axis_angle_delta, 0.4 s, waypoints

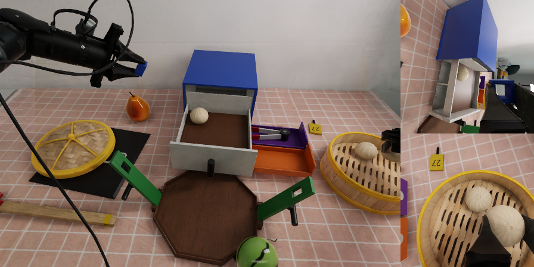R 408 -443 106, 52 -8 -85, -25 -97 -6, 42. L 525 173 256, 47 -73 -49, 6 -53 85, 27. Camera 15 33 510, 74 -1 -67, -1 -100 1

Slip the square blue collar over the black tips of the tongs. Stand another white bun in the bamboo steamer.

right position: 0.2 -2.6 -4.8; rotation: -0.16 -0.20 -0.97 4.0; gripper: 3.6
left position: 0.0 0.0 0.0; rotation: -0.58 -0.65 0.49 0.2; gripper: 2.2
